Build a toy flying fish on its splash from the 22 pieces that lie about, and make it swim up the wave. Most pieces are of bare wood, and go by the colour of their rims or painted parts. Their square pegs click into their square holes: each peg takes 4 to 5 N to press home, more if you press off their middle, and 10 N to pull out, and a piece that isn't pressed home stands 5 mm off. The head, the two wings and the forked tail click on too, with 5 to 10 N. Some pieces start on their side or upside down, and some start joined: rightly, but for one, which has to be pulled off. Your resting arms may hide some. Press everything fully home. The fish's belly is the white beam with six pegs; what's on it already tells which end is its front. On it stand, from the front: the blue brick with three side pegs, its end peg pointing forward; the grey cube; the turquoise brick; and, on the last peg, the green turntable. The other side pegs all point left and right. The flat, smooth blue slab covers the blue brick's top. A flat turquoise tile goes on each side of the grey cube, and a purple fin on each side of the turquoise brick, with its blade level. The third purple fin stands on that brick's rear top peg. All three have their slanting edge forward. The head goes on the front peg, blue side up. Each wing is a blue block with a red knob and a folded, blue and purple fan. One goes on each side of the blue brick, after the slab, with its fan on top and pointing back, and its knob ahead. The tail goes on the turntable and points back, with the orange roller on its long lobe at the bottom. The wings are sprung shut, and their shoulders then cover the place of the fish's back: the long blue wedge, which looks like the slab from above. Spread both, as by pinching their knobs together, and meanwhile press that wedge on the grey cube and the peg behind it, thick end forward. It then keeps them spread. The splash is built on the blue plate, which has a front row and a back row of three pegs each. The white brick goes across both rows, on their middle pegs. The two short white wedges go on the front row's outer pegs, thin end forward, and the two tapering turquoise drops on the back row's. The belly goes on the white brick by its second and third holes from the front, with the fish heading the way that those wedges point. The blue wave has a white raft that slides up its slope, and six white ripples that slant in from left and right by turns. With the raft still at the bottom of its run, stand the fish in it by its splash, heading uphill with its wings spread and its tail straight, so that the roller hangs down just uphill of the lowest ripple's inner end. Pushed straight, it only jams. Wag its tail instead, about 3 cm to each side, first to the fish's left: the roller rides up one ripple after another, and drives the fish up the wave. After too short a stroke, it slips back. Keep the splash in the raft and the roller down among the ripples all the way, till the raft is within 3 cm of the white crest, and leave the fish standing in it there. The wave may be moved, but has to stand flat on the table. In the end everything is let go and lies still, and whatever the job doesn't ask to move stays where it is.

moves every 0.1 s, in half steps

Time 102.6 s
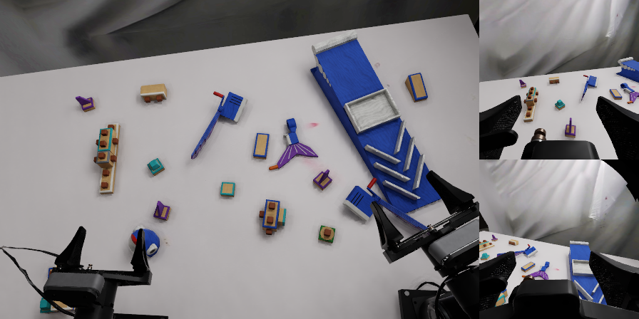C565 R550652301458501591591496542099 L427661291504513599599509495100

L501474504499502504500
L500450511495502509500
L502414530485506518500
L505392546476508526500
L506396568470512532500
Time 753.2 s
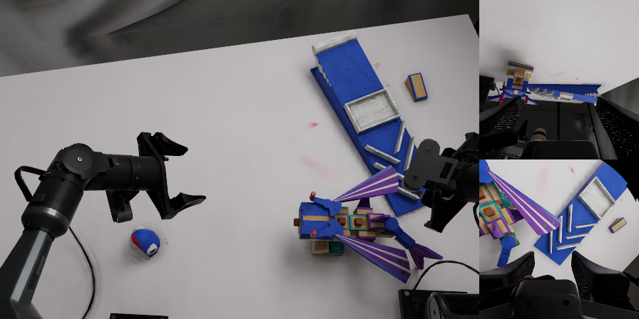C565 R567665309488591539550471582049 L462662316563574524466500594099

R540452550527528507500
R533458544523524506500
R537452547526524505500
R544446549528526506500
R537452545524524504500
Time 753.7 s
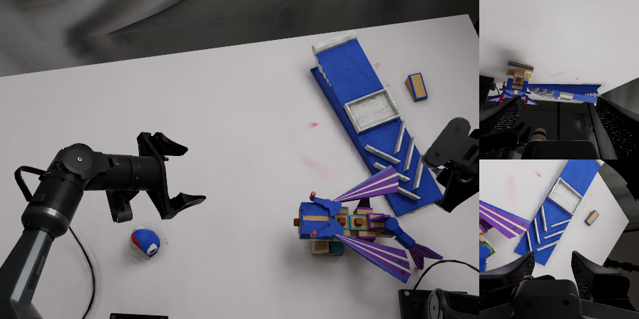C565 R575657317494584553564462567049 L462662316563574524466500594099

R540450548527524503500
R548448551527526503500
R544454545524524504500
R546452550524526504500
R548450555526528505500
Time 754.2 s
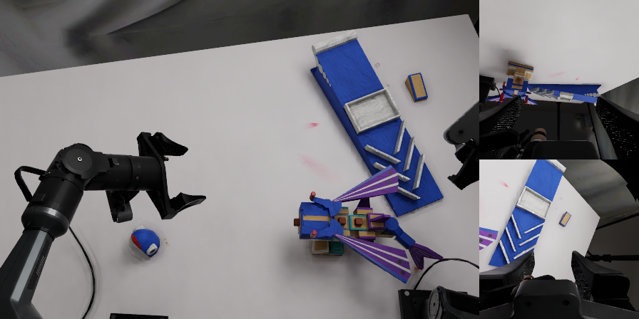C565 R583648324502574567573453550049 L462662316563574524466500594099

R547452553524526504500
R552452557524526504500
R555450560525526502500
R555452560525526502500
R549472570520524505500
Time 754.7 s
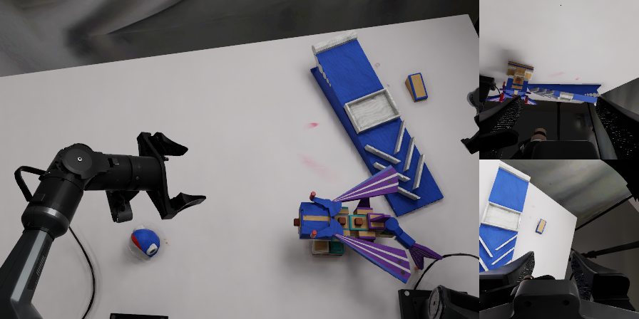C565 R592640334512564576581450530049 L462662316563574524466500594099

R545492582514524507500
R538502579510522508500
R520526571501514509500
R505546563494508511500
R498562561489506513500
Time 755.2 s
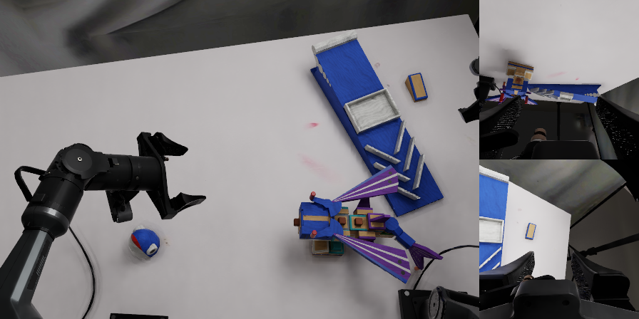C565 R597646347516566573587455521049 L462662316563574524466500594099

R499542546492504510500
R497542545495504509500
R497548552492504510500
R494562559489504513500
R497546545493504508500
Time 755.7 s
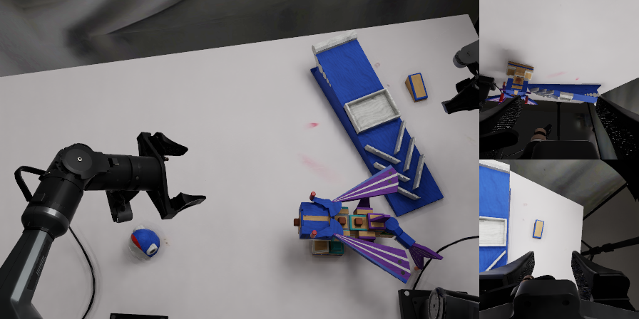C565 R596658355512574566591464523049 L462662316563574524466500594099

R495546545495504509500
R495550551494504511500
R494562559489504513500
R495546545492504510500
R491548544493504513500
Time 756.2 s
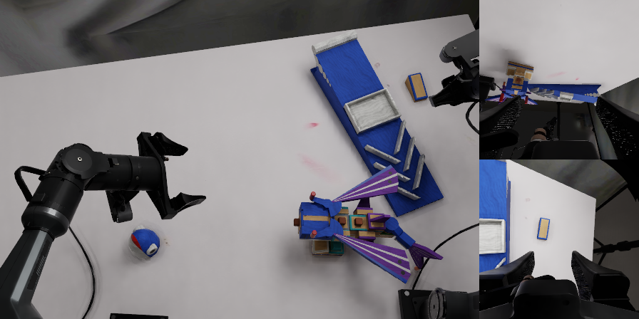C565 R595669363509580560593471524049 L462662316563574524466500594099

R490556547491504514500
R489568555488506517500
R490550541490504511500
R489552538490504511500
R489558543489504513500
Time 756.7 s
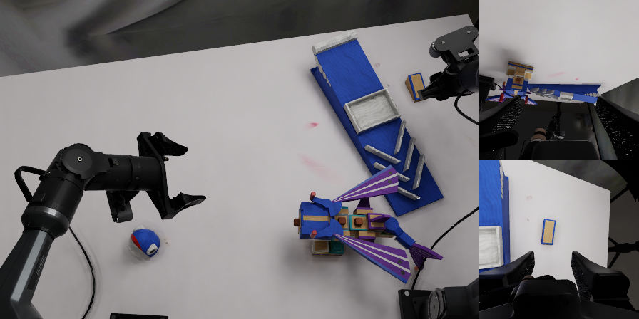C565 R594680371504584554595480524049 L462662316563574524466500594099

R488572551486504516500
R490554535489504513500
R489552532487504512500
R488548534490504511500
R487550538490504511500
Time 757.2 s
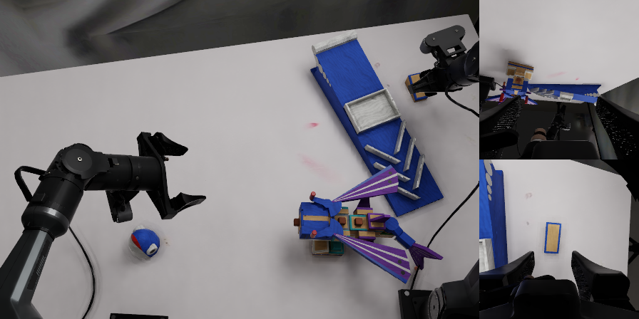C565 R592691378499588547597489523049 L462662316563574524466500594099

R487548531490504511500
R489540526490504509500
R491528518494502506500
R493522514495502507500
R493522514495502507500
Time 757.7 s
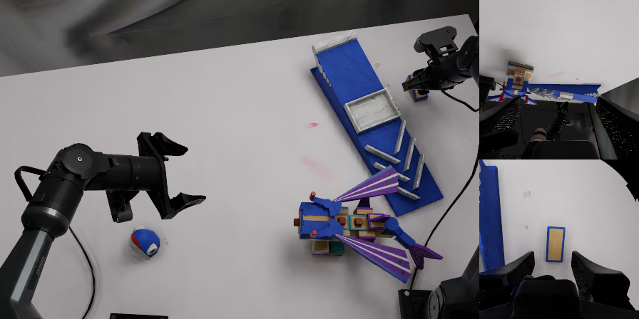C565 R591697382495591542597495522049 L462662316563574524466500594099

R493522514495502507500
R493522513496502505500
R493522513496502505500
R493522513496502505500
R494518511496502505500
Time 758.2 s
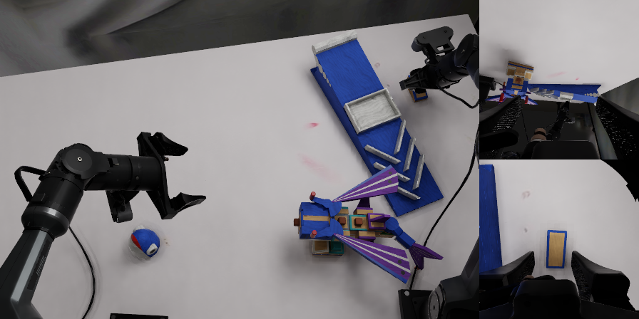C565 R591700384494591540597497522049 L462662316563574524466500594099

R494512506
R494508504
R494506504
R496506505
R496506505
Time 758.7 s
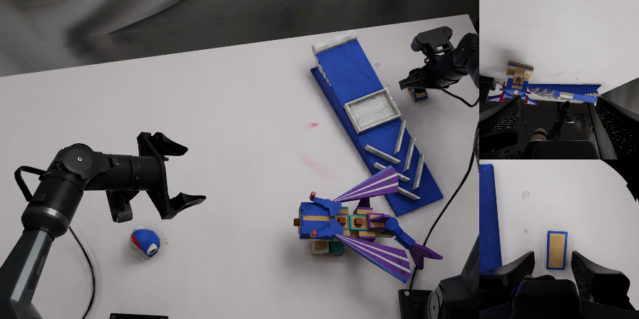C565 R591700385493592540597498522049 L462662316563574524466500594099

R497508503
R495508502
R495508502
R495508502
R495508502
R495508502
R495508502
R497506503
R497502503
hold
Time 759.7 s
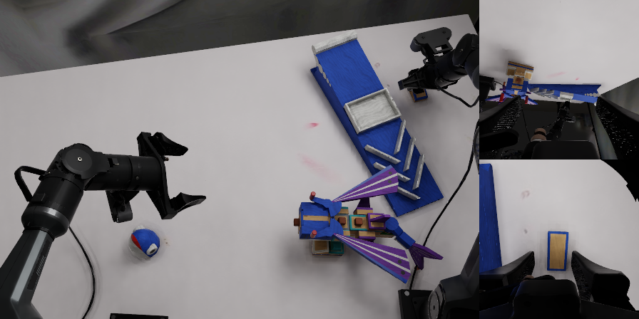C565 R591701385492592539598499521049 L462662316563574524466500594099

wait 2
R504510501501502503500
R508522501
R509530505
R507532509
R507524509
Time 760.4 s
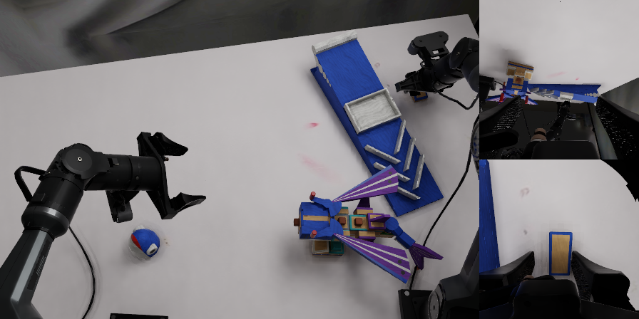C565 R590706385491592538598501520049 L462662316563574524466500594099

R509518512
R508514513
R506516513
R505508510
R504506512
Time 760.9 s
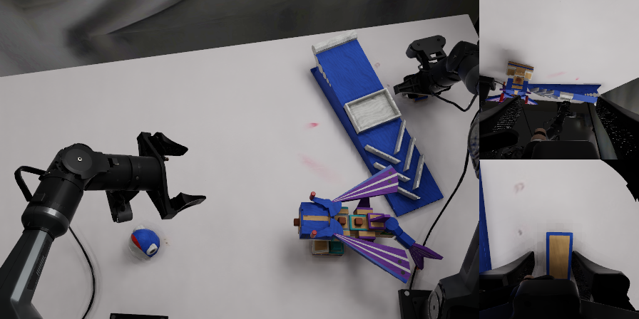C565 R590709386491592538598502520049 L462662316563574524466500594099

R504508514
R504508514
R504508512
R505502510
R506498508
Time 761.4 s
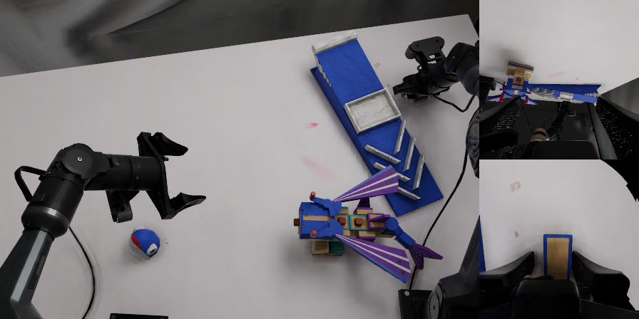C565 R590711387491592538598502520049 L462662316563574524466500594099

R504496508
R504498508
R504496508
R504498508
R504498506
R504498506
R504496508
R504498506
R504498506
R504498506
R504498506
R506496508
R506498506504500499500
R504498506
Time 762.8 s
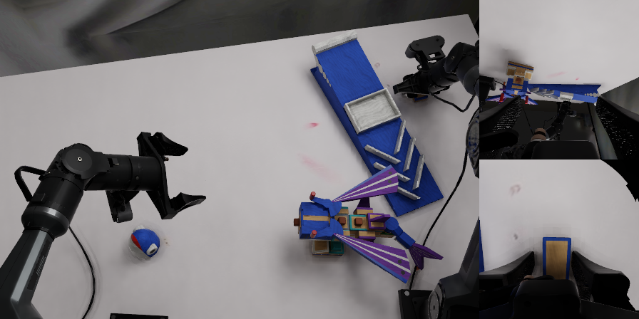C565 R590711388491591539598501520049 L462662316563574524466500594099

R503498503
hold
hold
hold
R502500501501502498460
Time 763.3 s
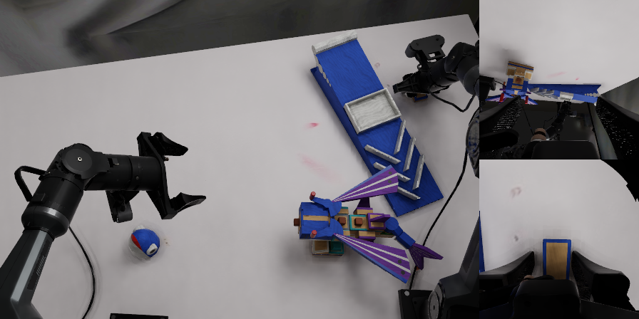C565 R590711388491591540598501520049 L462662316563574524466500594099

R503500499501502498460
R503502499498500499465
R501502496498500499470
R501502498498500499470
R501502496498500499470
R500488494 L522504493500504500500
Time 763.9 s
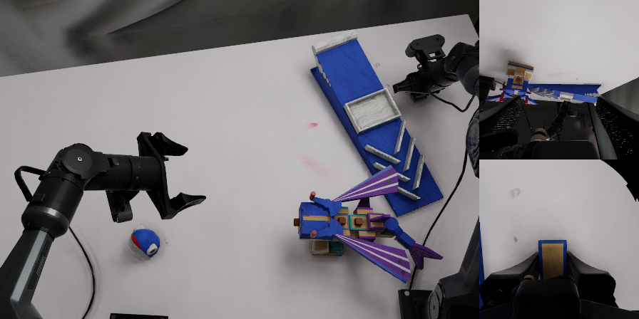C565 R591711389491591541598501520030 L462662316563574524466500594099

R501474492 L543506486500510500500
R501464492 L565510478500516500500
R500456494 L579514475498518499500
R501456496 L576518476498516499500
R491456488498496499490 L576518476497516501500
